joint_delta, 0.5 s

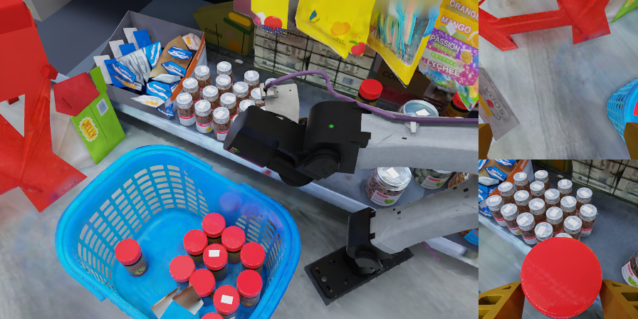R joints 51 59 50 -55 50 55, 235 -223 218, 78 -27 -57, -31 -95 2, 50. L joints 12 77 99 -82 6 12, 279 349 323, 50 -1 -87, -3 -100 -1, 93. Camera -119 20 735, 51 -26 -82, -45 -89 0

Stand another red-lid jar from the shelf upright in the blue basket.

R578595596575503448470
